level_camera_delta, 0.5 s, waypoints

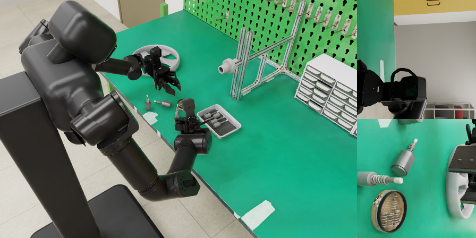R 18 1005 1001, -26 45 85, 95 -2 31, 47. L -7 896 1086, 60 1 -80, -80 0 -60, 29. Camera 1059, 0 71 71, 100 0 0

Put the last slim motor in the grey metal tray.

R483530558501502503501 L503498500500500499501
